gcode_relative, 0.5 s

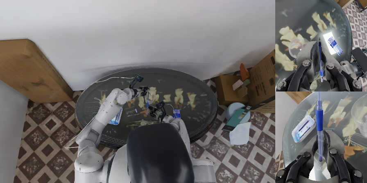R 431 -38 153, 57 78 -27, 60 -62 -51, 8. L 532 -26 271, 41 -78 -47, -60 -62 51, 3. Camera 19 53 1379, 41 0 -91, 3 -100 2

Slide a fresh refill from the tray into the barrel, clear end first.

T1 G91 G1 X0.0 Y0.0 Z0.0 A0.0 B0.0 C0.0 S0.0
T2 G91 G1 X-6.6 Y-0.6 Z-8.1 A0.0 B0.0 C0.0 S0.0
